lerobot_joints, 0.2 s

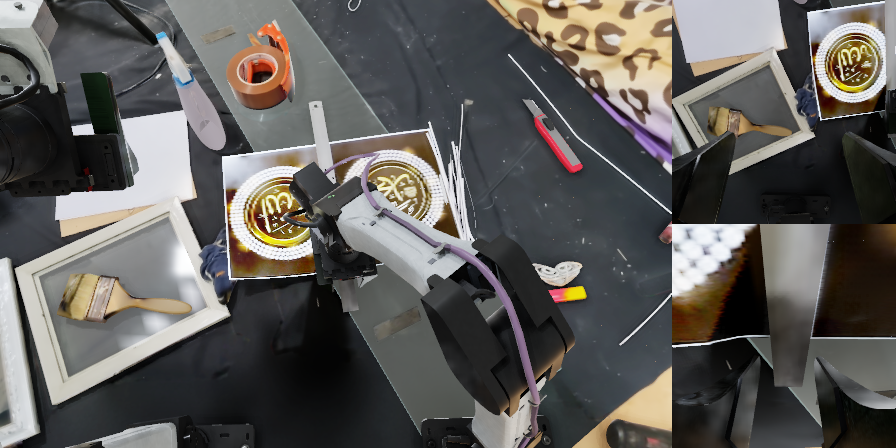R joints 36 115 77 -51 -1 28, 260 -20 17, 1 1 -100, 13 -99 -1, 45. L joints 6 88 121 -83 3 4, 309 257 366, 65 2 -76, 2 -100 -1, 87. Camera 77 2 762, 37 -1 -93, -3 -100 0
{"right_j1.pos": 35.7, "right_j2.pos": 115.4, "right_j3.pos": 77.0, "right_j4.pos": -50.9, "right_j5.pos": -0.5, "right_j6.pos": 28.2, "right_grip.pos": 52, "left_j1.pos": 6.2, "left_j2.pos": 87.6, "left_j3.pos": 121.2, "left_j4.pos": -83.3, "left_j5.pos": 2.9, "left_j6.pos": 4.3, "left_grip.pos": 100}

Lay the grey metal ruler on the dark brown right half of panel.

{"right_j1.pos": 35.7, "right_j2.pos": 115.6, "right_j3.pos": 75.5, "right_j4.pos": -50.4, "right_j5.pos": -0.5, "right_j6.pos": 28.3, "right_grip.pos": 52, "left_j1.pos": 6.2, "left_j2.pos": 87.6, "left_j3.pos": 121.2, "left_j4.pos": -83.3, "left_j5.pos": 2.9, "left_j6.pos": 4.3, "left_grip.pos": 100}
